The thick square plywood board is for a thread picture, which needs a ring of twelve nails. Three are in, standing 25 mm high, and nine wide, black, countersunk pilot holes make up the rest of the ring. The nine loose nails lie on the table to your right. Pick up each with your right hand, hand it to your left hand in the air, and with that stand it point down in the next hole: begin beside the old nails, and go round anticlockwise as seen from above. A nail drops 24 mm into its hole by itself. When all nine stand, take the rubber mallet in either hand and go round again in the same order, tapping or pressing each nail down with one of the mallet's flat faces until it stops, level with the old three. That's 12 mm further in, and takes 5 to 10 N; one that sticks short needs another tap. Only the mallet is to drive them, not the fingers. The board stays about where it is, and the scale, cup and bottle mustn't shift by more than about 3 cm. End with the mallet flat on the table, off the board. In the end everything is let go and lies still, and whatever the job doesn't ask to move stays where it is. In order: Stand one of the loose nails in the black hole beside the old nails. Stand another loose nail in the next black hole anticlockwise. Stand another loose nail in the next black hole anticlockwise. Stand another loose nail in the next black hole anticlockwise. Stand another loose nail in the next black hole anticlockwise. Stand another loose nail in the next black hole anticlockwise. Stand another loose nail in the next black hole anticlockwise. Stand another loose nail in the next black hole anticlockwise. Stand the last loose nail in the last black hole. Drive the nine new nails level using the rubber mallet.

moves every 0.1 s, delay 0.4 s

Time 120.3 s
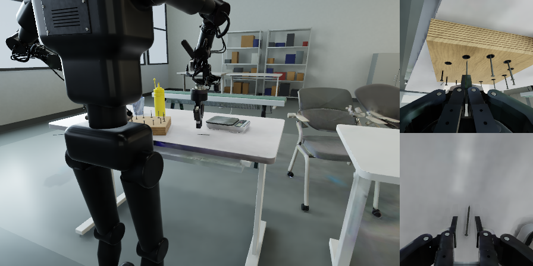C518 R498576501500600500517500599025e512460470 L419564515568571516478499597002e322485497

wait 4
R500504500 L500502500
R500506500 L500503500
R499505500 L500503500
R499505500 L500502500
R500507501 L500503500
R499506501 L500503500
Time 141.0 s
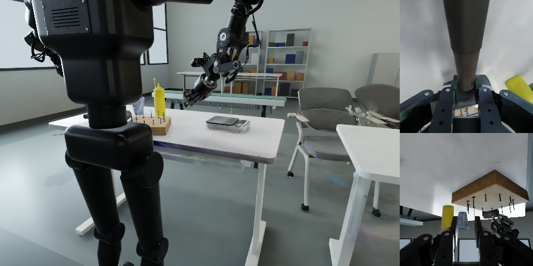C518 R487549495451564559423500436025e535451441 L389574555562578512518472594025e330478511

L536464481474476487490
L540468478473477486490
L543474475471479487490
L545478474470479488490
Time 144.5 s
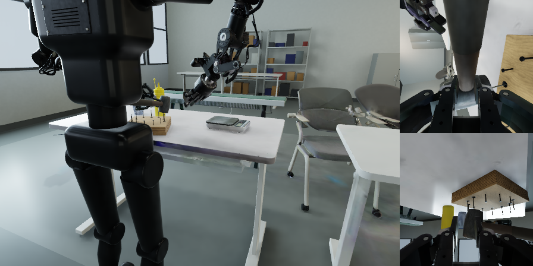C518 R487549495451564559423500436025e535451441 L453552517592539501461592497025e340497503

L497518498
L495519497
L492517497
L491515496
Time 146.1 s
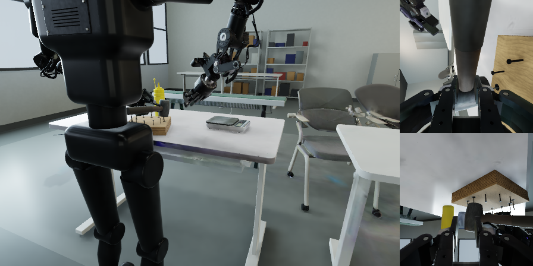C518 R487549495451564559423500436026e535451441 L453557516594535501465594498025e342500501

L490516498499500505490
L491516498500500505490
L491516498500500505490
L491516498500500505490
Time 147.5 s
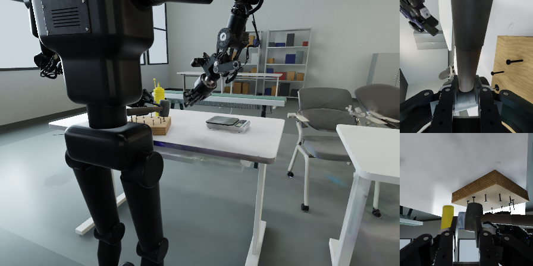C518 R487549495451564559423500436026e535451441 L453557516594535501465594498025e342500501

L496488520500497500490
L495496526500497500490
L495506524501497501490
L497511517501497501490
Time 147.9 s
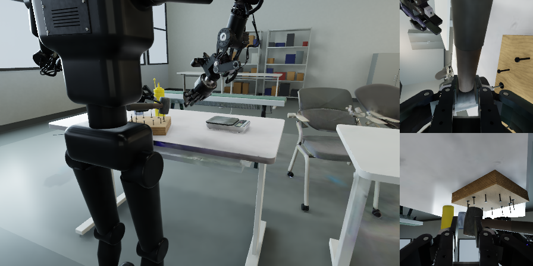C518 R487549495451564559423500436026e535451441 L453553517592539501461592497025e341498503

L497512506e504508494
L496510499e501507492
L496514497
L498517498
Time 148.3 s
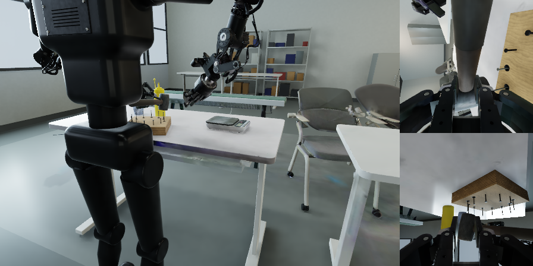C518 R487549495451564559423500436026e535451441 L452552526592539505461592496025e341497505

L496517498
L492519496
L489520496499500503490
L490518496
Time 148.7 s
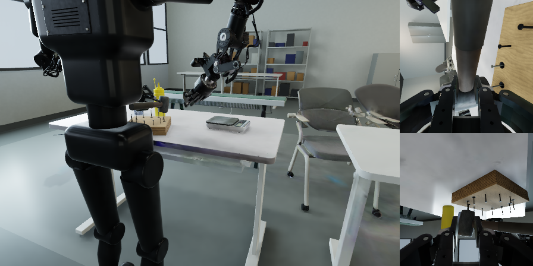C518 R487549495451564559423500436026e535451441 L451554527593537506463593496025e342499503

L490516496499500504490
L491515496500500505490
L491515496500500505490
L491514497499500504490
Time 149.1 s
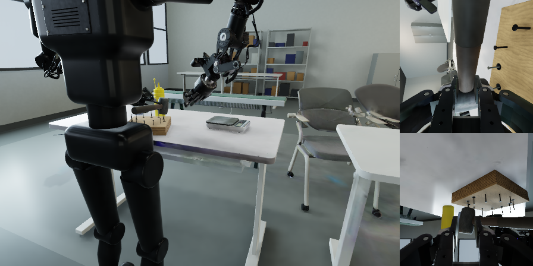C518 R487549495451564559423500436026e535451441 L451557526593535506465594496025e343500502

L491514497499500504490
L491514497499500504490
L491514497499500505490
L491514497499500505490
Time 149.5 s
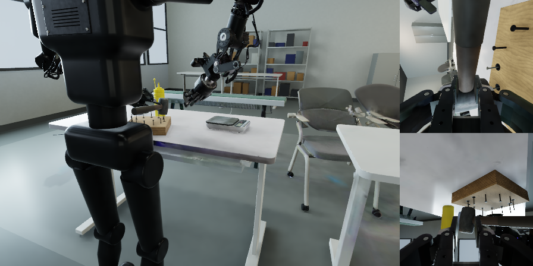C518 R487549495451564559423500436026e535451441 L451557526594535506465594496025e343500502

L491514497499501504490
L491515497499501504490
L491516497500500504490
L491516496500500504490
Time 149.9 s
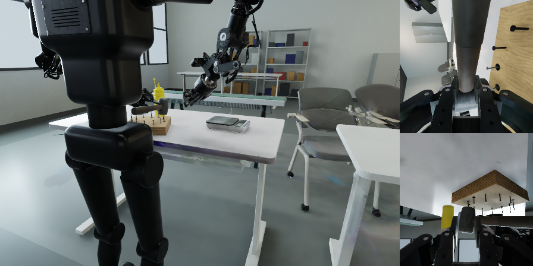C518 R487549495451564559423500436026e535451441 L451557526594535506465594496025e343500502

L490517496499500505490
L491517496499500505490
L491517496499500505490
L491517496499500505490
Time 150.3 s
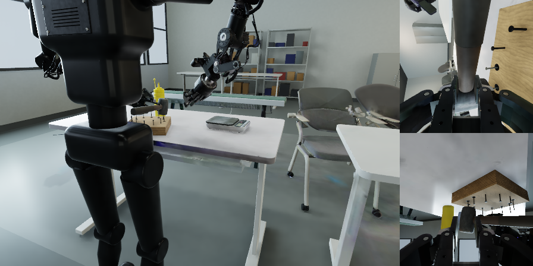C518 R487549495451564559423500436026e535451441 L451558526594534506466594496025e343501502

L491517497499500505490
L491517497499500505490
L491516496499500505490
L490516496499500505490
L490517496499500505490
L494510498499500505490
L498504500499500505490
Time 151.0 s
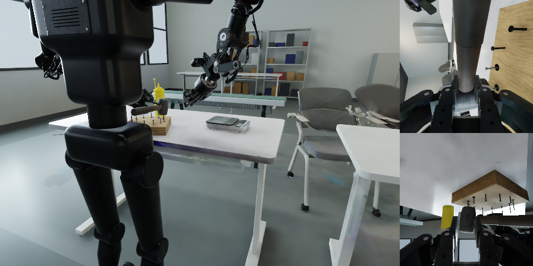C518 R487549495451564559423500436026e535451441 L451558526594534506466594496025e343501501

L499494502499500505490
L500484503500499503490
L494480512500494501490
L490478521500488499490
L488493520499487500490
L490505515499489499490
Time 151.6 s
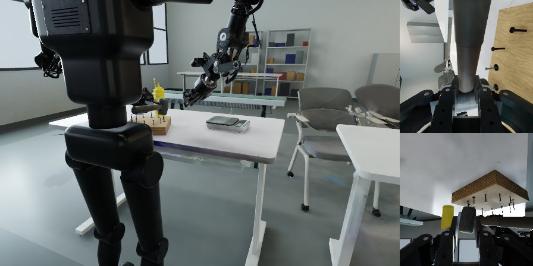C518 R487549495451564559423500436026e535451441 L451557526592539506461592495025e342499502

L493509507500494499490e499509486
L497507500e500508488
L499509497
L499514498
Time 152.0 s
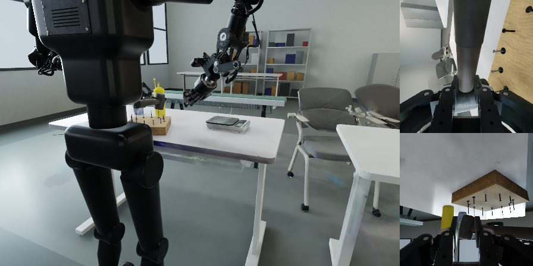C518 R487549495451564559423500436026e535451441 L447552532590540518461591489025e337497501

L498515497
L497512496
L495512495
L493515494
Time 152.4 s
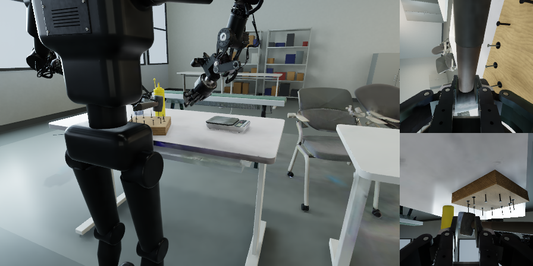C518 R487549495451564559423500436026e535451441 L445556534589539523463592487025e338500497

L493515494498500503490
L493514495498500504490
L493514495498500504490
L493514495498500504490
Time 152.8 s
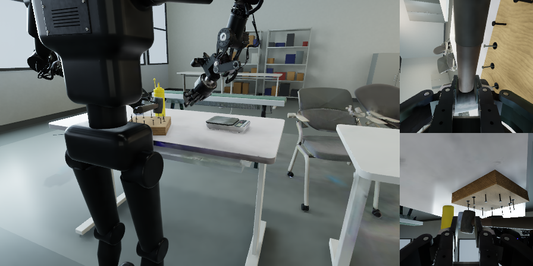C518 R487549495451564559423500436026e535451441 L445557534590536523466593488025e339501496

L493514495498500504490
L493514495498500504490
L493514495498500504490
L493514495498500504490
L496509496498500504490
L498505498498500504490
L499498499499500503490
L500490501
L496483503499503501490
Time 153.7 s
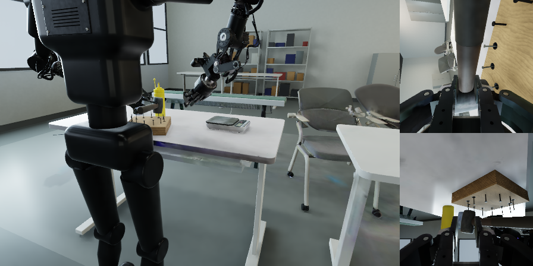C518 R487549495451564559423500436026e535451441 L445558534590536523466593488025e339502496

L492477505500506500490
L483483510502507499490
L476491511501508499490e489488504
L478502511501507500490
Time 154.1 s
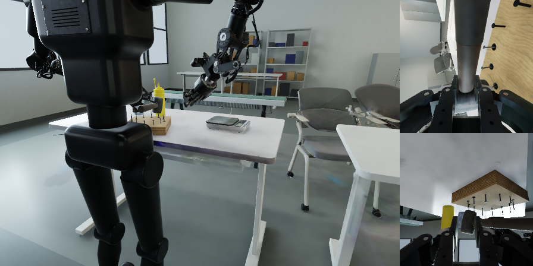C518 R487549495451564559423500436026e535451441 L445556533589540522462591486025e337500497

L484507510501506500490
L492508503500504499490
L496506502
L499510499
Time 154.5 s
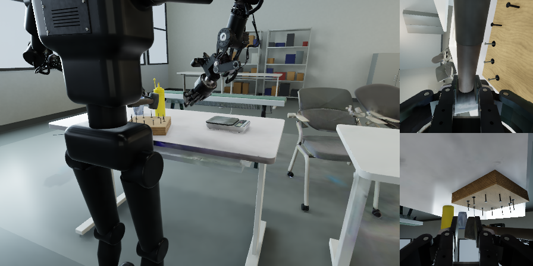C518 R487549495451564559423500436026e535451441 L438552535591540512461591490025e333495500

L499515498
L497515497e504501503
L496511497e501498504
L494512497
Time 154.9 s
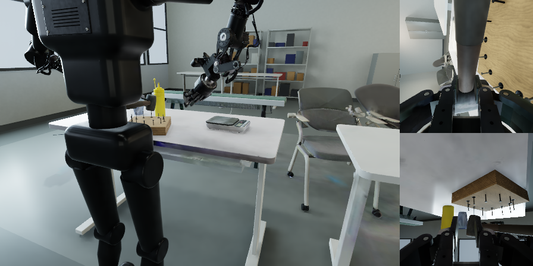C518 R487549495451564559423500436026e535451441 L434555537592539508462592493025e334495501

L492514496
L492514496500500504490
L493513496500500504490
L493513495499500504490
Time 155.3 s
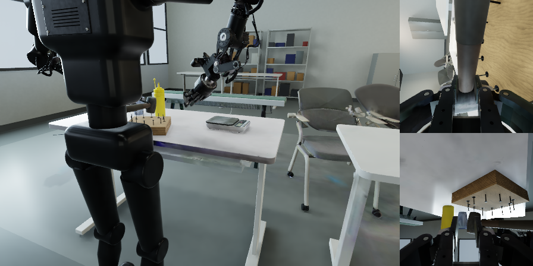C518 R487549495451564559423500436026e535451441 L434557536593537508464593493025e336496501

L493513495499500504490
L493513495499500504490
L493513496499500504490
L493513496499501504490
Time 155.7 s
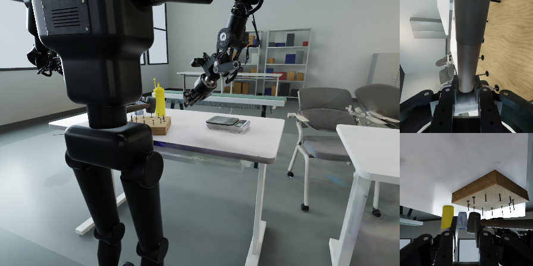C518 R487549495451564559423500436026e535451441 L434558536593536509465593493025e336496501

L493513496499501504490
L493513496499500504490
L496508498499500504490
L499503499499500504490
L498493501500501504490
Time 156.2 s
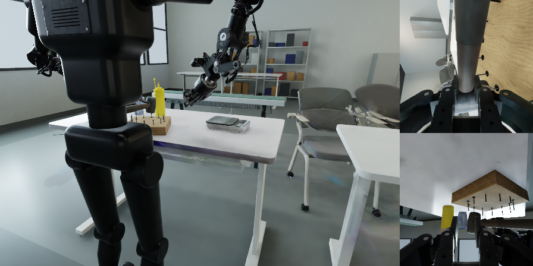C518 R487549495451564559423500436026e535451441 L434558536593536509465593493025e336496501

L498483502
L488480500500499501490
L480479498501497499490
L476496496500497500490
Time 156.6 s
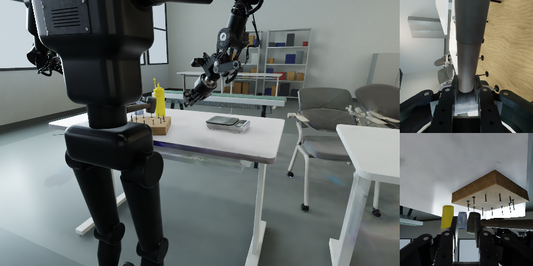C518 R487549495451564559423500436026e535451441 L435558536592537509463593493025e336496501

L480506496
L488509497
L493509497
L499510498
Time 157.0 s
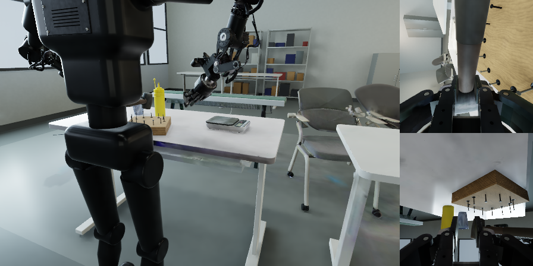C518 R487549495451564559423500436026e535451441 L429552535591540510460591492025e329490500

L500515498
L498514496
L497510495
L495511494
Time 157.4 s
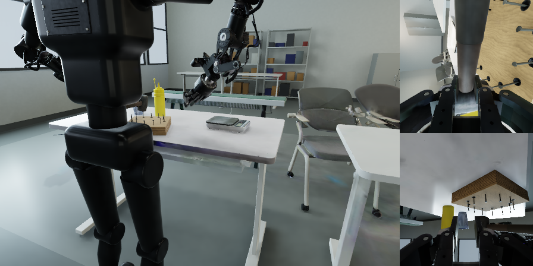C518 R487549495451564559423500436026e535451441 L424555534591540511461592492025e327490498

L493514493
L493513494
L494512494499500503490
L494512494499500503490
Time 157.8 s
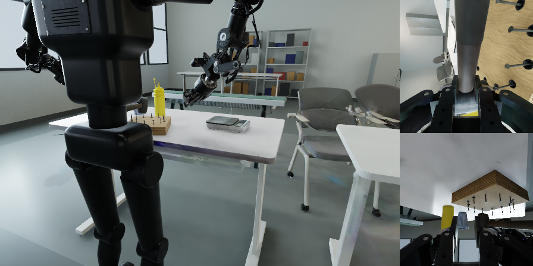C518 R487549495451564559423500436026e535451441 L425557534592538511463592492025e329492498

L494512494499500504490
L494512494499500504490
L494512494499501504490
L494512494498501504490
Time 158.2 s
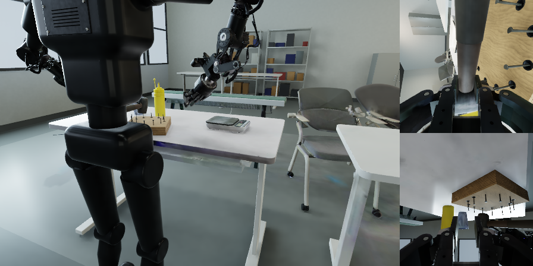C518 R487549495451564559423500436026e535451441 L424558534592536512465593492025e329493498

L494512495498501504490
L496507497499501504490
L499502499499501504490
L499492500498501503490
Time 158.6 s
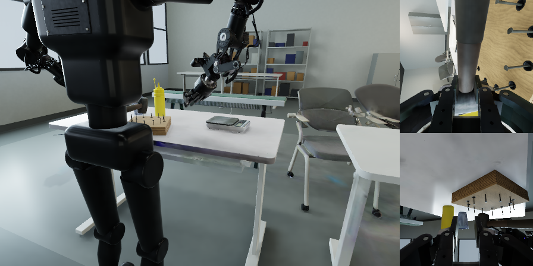C518 R487549495451564559423500436026e535451441 L425558534592536513465593492025e329493497

L499482500
L492478492496502498490
L486478484493502495490
L484494482492502496490
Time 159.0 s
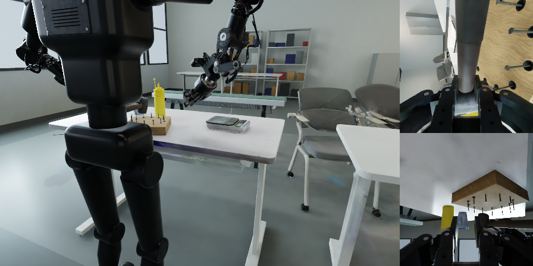C518 R487549495451564559423500436026e535451441 L425557534591539512462592491025e328492498

L487504486493502497490
L491509492496501499490
L496508495
L499510497
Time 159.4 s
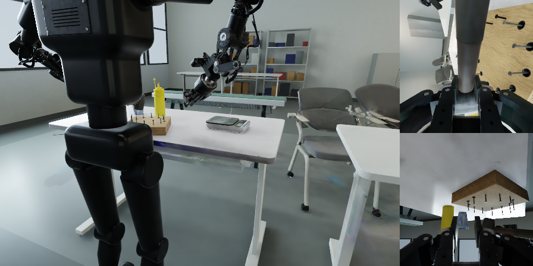C518 R487549495451564559423500436026e535451441 L421551529592538506463592485025e324487497

L499515498
L498514496
L497510495
L495511494
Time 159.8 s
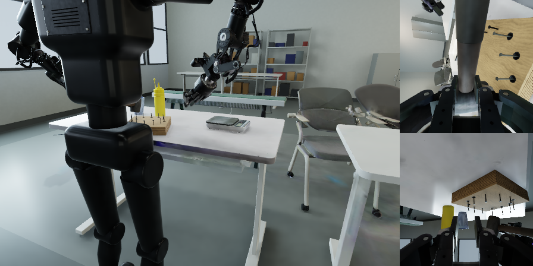C518 R487549495451564559423500436026e535451441 L418554526593536503465592482025e324488496

L494513493
L494513493
L494512493499501503490
L494512494499501503490
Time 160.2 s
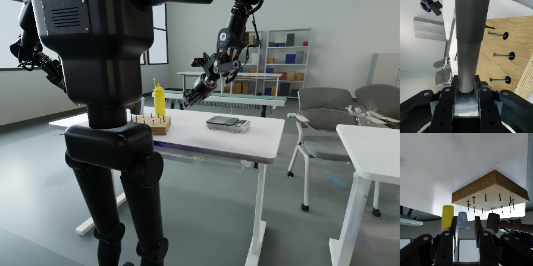C518 R487549495451564559423500436026e535451441 L418556526594534504467593482025e325490496

L494512494499501503490
L494512494499501504490
L494512494499501504490
L494512494499501504490
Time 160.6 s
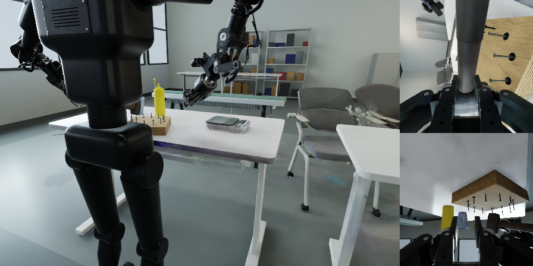C518 R487549495451564559423500436026e535451441 L418557526594533504469593482025e326491496

L494512494499501504490
L496508496499501504490
L498504498499501504490
L498497500499501504490
L499490502
L498484498501504502490
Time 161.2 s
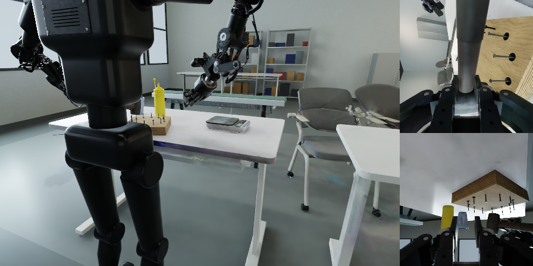C518 R487549495451564559423500436026e535451441 L418557526595532504469593482025e326491496

L498478494502508501490
L495484486502512502490
L492492480502514503490
L494500482501512502490
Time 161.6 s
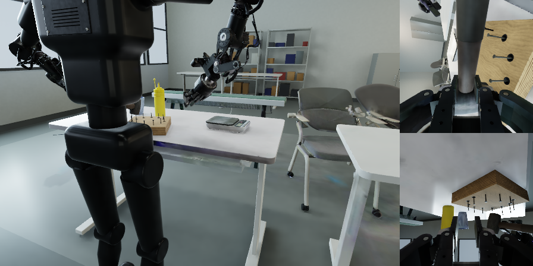C518 R487549495451564559423500436026e535451441 L417555525593537502464591481025e324488496

L497504490501510501490e507496514
L498507496501505500490e507498512
L499505499
L499510499
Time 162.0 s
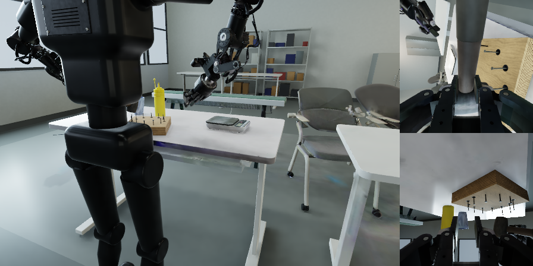C518 R487549495451564559423500436026e535451441 L415552519590541489458590489025e322483498

L499515499
L498514498
L497509496
L494510495e502499503
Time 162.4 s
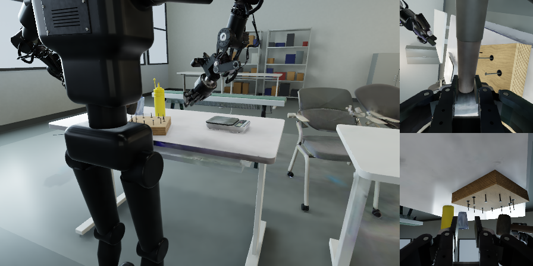C518 R487549495451564559423500436026e535451441 L414554516589541482457590494025e324483502

L492512495e502499504
L492511496500501503490
L492511497500501504490
L493511497500501504490
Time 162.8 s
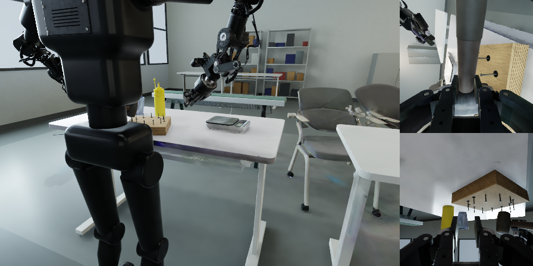C518 R487549495451564559423500436026e535451441 L414557516590539482459591493025e326485502

L493511497500501504490
L493511497500501504490
L492511497500501504490
L492511496500501504490
